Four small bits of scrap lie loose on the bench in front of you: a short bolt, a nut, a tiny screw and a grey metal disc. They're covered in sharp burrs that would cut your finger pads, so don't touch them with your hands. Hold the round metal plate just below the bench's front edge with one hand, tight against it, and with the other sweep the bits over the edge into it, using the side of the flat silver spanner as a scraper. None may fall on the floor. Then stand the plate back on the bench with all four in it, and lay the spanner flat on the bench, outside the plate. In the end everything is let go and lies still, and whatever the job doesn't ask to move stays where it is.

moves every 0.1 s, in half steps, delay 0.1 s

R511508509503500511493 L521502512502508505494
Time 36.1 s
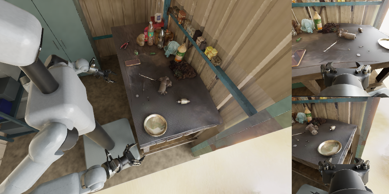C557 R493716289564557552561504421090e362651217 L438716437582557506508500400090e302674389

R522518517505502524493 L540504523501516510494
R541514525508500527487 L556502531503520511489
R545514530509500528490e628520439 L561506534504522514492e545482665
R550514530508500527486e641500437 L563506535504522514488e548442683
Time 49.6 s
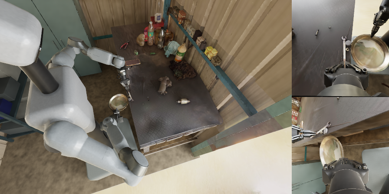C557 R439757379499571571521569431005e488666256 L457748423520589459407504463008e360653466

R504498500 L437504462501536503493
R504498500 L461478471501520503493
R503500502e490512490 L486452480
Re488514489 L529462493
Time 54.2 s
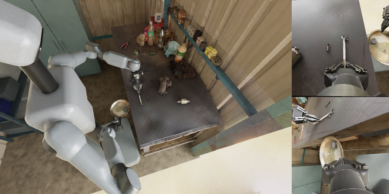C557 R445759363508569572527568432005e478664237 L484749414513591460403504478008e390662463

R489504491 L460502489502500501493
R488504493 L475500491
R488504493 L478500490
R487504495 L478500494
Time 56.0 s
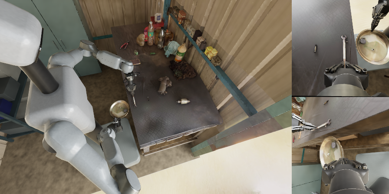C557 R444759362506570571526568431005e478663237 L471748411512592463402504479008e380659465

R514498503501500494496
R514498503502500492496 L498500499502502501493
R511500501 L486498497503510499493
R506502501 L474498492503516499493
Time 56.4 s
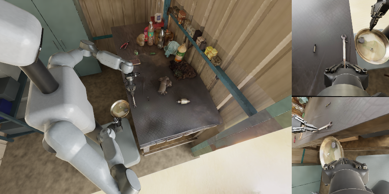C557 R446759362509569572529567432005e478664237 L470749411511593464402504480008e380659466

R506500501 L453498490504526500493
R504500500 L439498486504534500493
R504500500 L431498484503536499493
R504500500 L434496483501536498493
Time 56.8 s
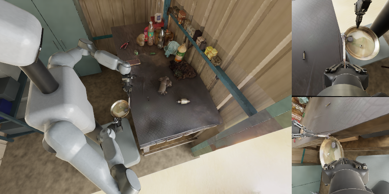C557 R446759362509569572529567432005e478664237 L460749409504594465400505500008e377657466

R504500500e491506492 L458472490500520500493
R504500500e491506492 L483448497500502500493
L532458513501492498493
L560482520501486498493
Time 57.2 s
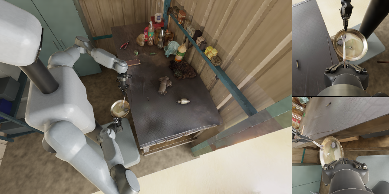C557 R446759363509569572529568432005e477664236 L453743407500594465401504510008e374653468

L571496524501484498493
L571498529501486498493
L571498529500486500493
L571498529500484500493
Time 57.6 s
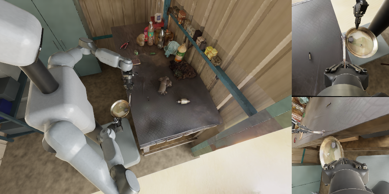C557 R446759363509569572529568432005e477664236 L466742412504594465400504500008e381656467

L572498527501484498493
L572498527501484498493
L572498527500484500493
L571498529500486500493
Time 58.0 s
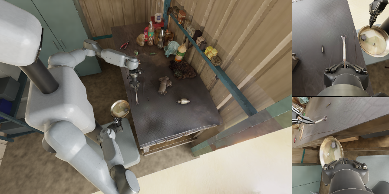C557 R446759363509569572529568432005e477664236 L480743417508594466401504489008e390659465

L571498529501486498493
L569496528501484498493
L542496519501490498493
L537496516500492500493
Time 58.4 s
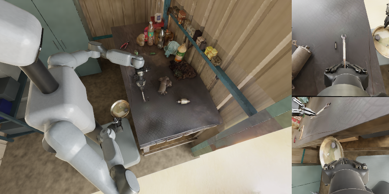C557 R446759362509569572529567432005e477664236 L492743421511594467402504480008e399660462

L541498516500492500493
L542496515499492497493
L529498514501494498493
Re492506493 L526498510500494500493e519486499
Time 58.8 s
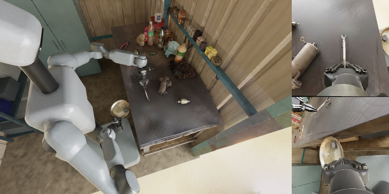C557 R446759362509569572529567432005e477664236 L499743424513594467403504475008e403661460

Re492506493 L524496507e521484500
L519496511
L517498507501498498493
L516498504
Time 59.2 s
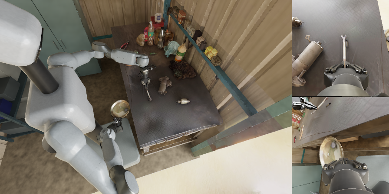C557 R446759362509569572529567432005e476665235 L503743426514594468404504472008e406659460

L514498503501496498493
L514496503
L514496503e512488500
L511496504e511486501
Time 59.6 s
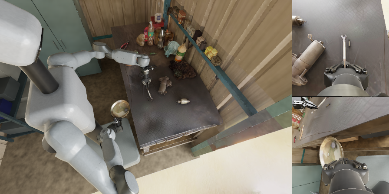C557 R446759362509569572529567432005e476665235 L505743426514594468405505470008e408659459

L507496504
L504498500
L504496497
L503496499
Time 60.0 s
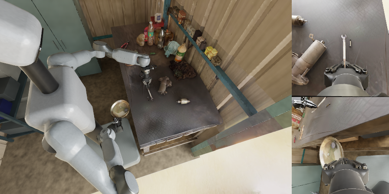C557 R446759362509569572529567432005e476665235 L506743427515594468405505470008e409658459

L503496499
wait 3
L501516503502494501493
L500532504503488502493
L496536500503492502493
L496528500
L484514496
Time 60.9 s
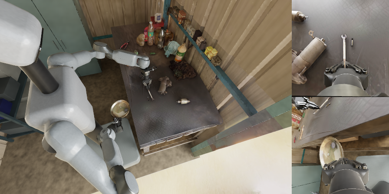C557 R446759362509569572529567432005e476665235 L506747427516594471406506466008e408659459

L473508491502498501493
L461504487
L459504484503500502493
L457504483
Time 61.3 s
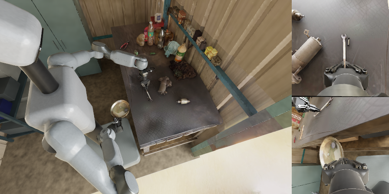C557 R446759362509569572529567432005e476665235 L502748425517595472407506465008e404659460

L455504482
L454504483
L455502482
L457502483502500501493
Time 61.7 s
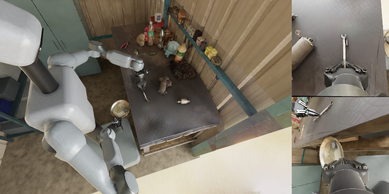C557 R446759362509569572529567432005e476665235 L493748422516595473406506465008e398659463

L459502484
L457502483
L456502484
L457502483501500503493
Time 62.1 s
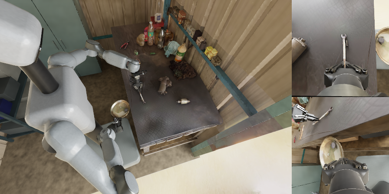C557 R446759362509569572529567432005e476665235 L485748419516595474406507465008e392658464

L457502483
L457502483502500501493
L456504484
L470502488
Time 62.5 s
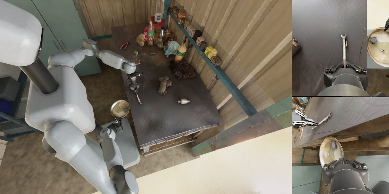C557 R446759362509569572529567432005e476665235 L478748416516595475407506465008e386657466

L475504491
L476502493
L474502492502500501493
L479502493
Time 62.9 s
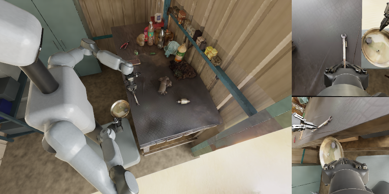C557 R446759362509569572529567432005e476665235 L473748414516595475406506465008e383657466

L482504495
L483504497
L485504498
L485504498
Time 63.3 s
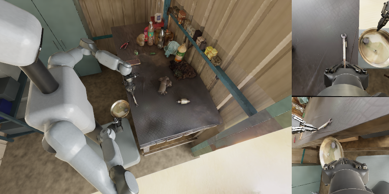C557 R446759362509569572529567432005e476665235 L470748412516596475406507466008e381656466

L485504498
L488504498
L491502500
L493502501
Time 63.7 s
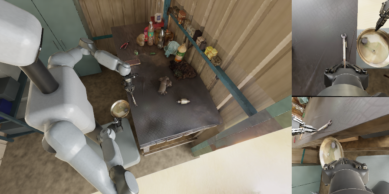C557 R446759362509569572529567432005e476665235 L469748412516596475406507466008e380656467

L495504502
L495504502
L496504503
L496502503
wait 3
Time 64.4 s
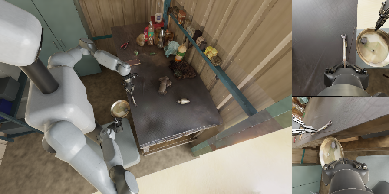C557 R446759362509569572529567432005e476665235 L468748412516596475406507465008e380656467

hold
L500500500502498501493
R502500501 L500500500503498502493
L489500491503508499493
L476500486503514499493
L453500481502524501493
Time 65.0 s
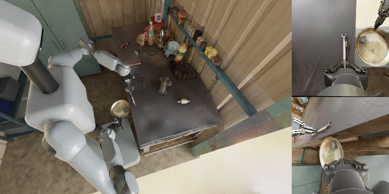C557 R446759362509569572529567432005e476665235 L466749411515596477406507468008e379655467

L443498475502534501493
L437496474502536501493
L438494472501534498493
L462472481501518498493
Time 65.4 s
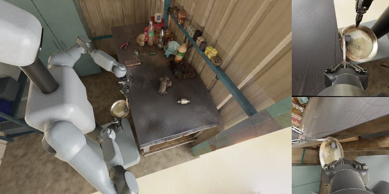C557 R446759362509569572529567432005e476665235 L454749407508596475401506491008e376652468

L484448488
L527458506501490498493
L554478519501478498493
L564492525501474498493e522526494
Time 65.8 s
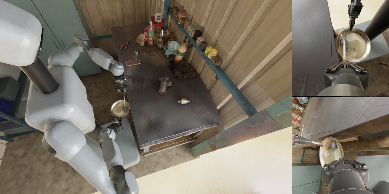C557 R446759362509569572529567432005e476665235 L452743406508597475401506491008e374650468

L566496526501476498493e523528492
L541500514498486499493
L534500512500488500493
L536500513501488498493
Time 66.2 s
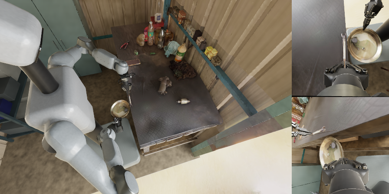C557 R446759362509569572529567432005e476665235 L462742410511597476403506478008e378654467

L539496513501488498493
L531496510501490498493
L526496508499492497493
L523496508500492500493
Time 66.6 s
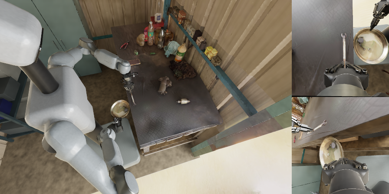C557 R446759362509569572529567432005e476665235 L468743412513597477404506471008e381655467

L521496507500494500493
L520496505501494498493
L518496505
L518496501501496498493
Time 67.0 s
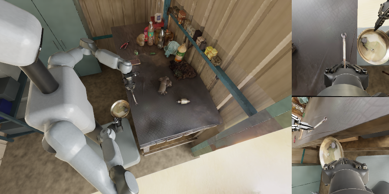C557 R446759362509569572529567432005e476665235 L470743413514597478406506468008e382656466

L519494504501494498493
L516494504
L512494502
L509496500
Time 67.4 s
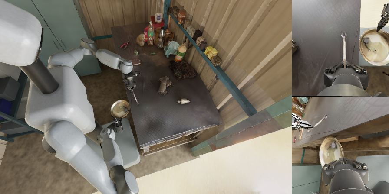C557 R446759362509569572529567432005e476665235 L472743414514597479406506465008e383657466

L508496498
L507496499
L506496501
L504498500
hold
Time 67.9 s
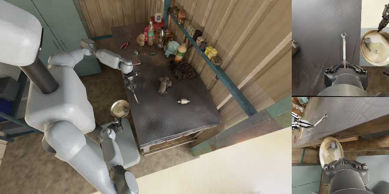C557 R446759362509569572529567432005e476665235 L473742414515597479407507465008e384657466

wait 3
R494498494 L518504508
R485496489 L535508515
R486478476 L537516516
R487464465 L526522515
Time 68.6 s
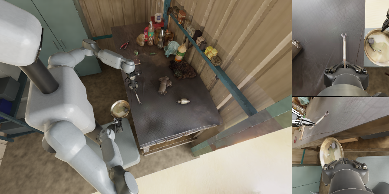C557 R446758361510568572530567432005e475663233 L478743416515597479407507465008e387658465

R492452457 L511526509
R497446452 L503526504
R500442452 L496522500
R501444450 L497518498
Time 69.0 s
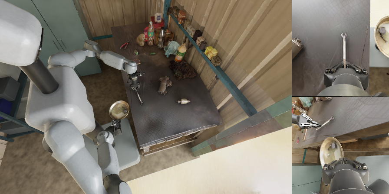C557 R447748354510568572530567432005e471654224 L481747417516597479407507465008e389659464

R521458454 L498510499
R540470458497500505496 L497506498
R558484466497502505496 L496502500502500501514
R567492476500502504496 L496502500502500501514
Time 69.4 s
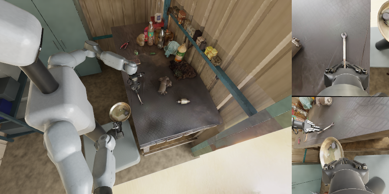C557 R453740346508569572529568432005e463642213 L481749417515597479407507464009e389660464

R567502476497502505496 L497502498500502500511
R569502475
R567498478500500504496 L497492501
R566500477499500506496 L497484501
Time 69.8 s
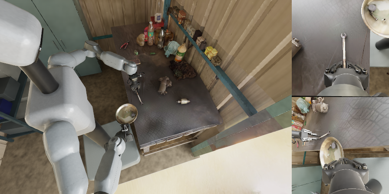C557 R467740341506570571526568431005e459637210 L481749417515597479407507465021e389660464

R568502477497500505496 L501476503
R566502477499500506496 L503472504
R565500479 L503472504
R565502479497500505496 L502472505
